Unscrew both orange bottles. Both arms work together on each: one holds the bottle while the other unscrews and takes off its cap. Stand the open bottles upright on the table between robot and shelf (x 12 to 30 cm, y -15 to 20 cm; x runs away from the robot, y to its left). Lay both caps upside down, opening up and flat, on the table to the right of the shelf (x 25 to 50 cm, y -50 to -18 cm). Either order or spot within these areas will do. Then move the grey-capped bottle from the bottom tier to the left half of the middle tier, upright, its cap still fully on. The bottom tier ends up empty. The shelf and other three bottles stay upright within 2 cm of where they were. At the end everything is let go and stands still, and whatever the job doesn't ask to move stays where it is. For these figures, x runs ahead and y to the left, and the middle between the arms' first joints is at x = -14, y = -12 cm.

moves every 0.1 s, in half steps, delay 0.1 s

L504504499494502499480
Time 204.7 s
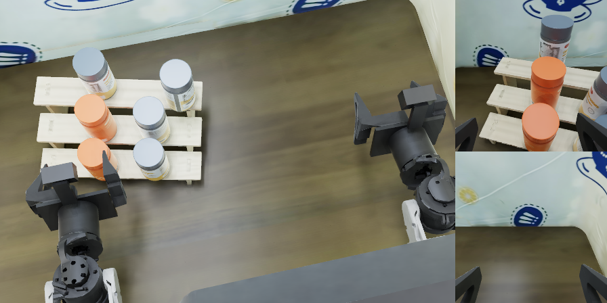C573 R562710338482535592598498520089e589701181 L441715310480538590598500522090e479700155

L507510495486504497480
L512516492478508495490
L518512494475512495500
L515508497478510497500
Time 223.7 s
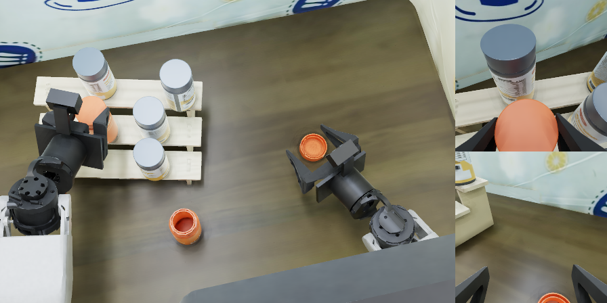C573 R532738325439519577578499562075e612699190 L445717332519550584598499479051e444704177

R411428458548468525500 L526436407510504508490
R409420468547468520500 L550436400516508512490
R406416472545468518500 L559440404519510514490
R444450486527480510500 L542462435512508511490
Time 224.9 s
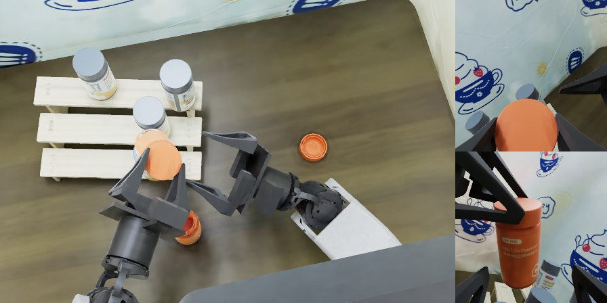C573 R486701307411460522538459583075e603707211 L480689304528512595583547470051e442689145

R497498495
R499500496
R499500496
hold
hold
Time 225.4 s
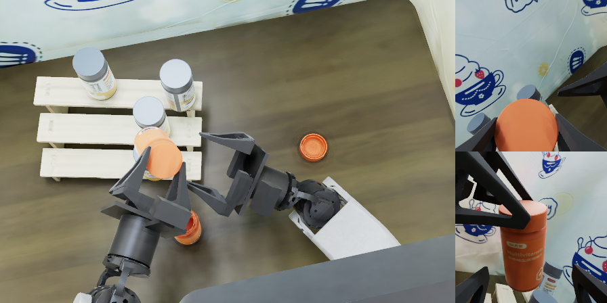C573 R486702307411460522538460583075e603707212 L479689304527511596583548471051e441689145

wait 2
R487498503
R474498505
R453492510
R437486517
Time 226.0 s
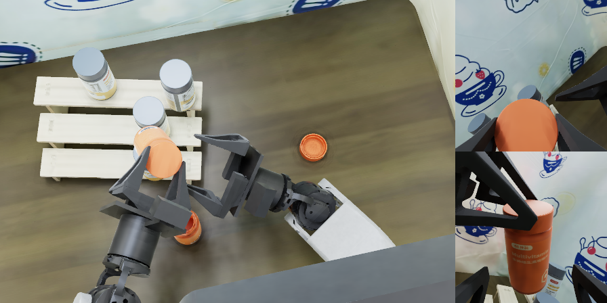C573 R483702306411461522538460583075e600707212 L479689304527511596583548471051e441689145

R445480519
R457478517
R479488512
R492498509
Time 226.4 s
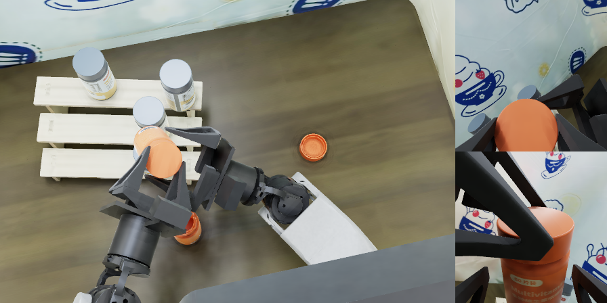C573 R473698308411460521538460584075e593709214 L479689304527511596583548471051e441689145

R499502506500500500461
R499502506500500500461e509500514
R499498504502500500474e511500515 L500500500500500500514
R498500500502500498486 L502502498500502500514
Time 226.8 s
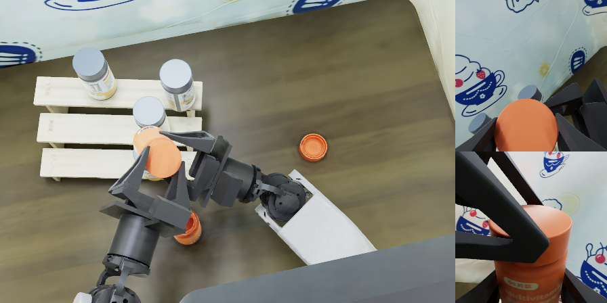C573 R472698309411459522539460583050e592709215 L479689304526511596583548472052e441689146

R502500500503502497486 L502504498498502500511
R504500499505502497486 L501506496496504501500
R513504499517508485490 L504514489491510506500
R521510498530514476490 L506520483486514509500
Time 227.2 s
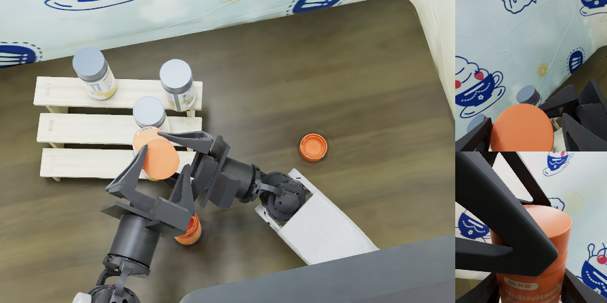C573 R472699309410462521537456581050e593709216 L480689304529512595582549469063e440689146

R531512497539520470490 L509528477486516519500
R535514491544522465490e543490472 L509534475487516524500
R537510488547522463490e549486470 L509536475493512531500
R539508488547522461490 L511536476497508534500
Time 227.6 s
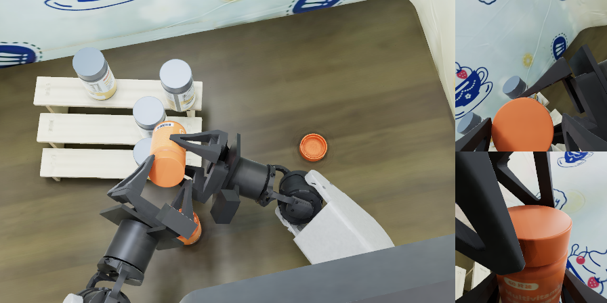C573 R477702309406477525534427559050e597708211 L481695300535524590571556457063e431685146

R535506487542522466490 L511532478501502533500
R528502484537518469490 L508528483506498530500
R519500486527512479490 L507522487506496520500
R514498491519508488490 L506518491503496513500
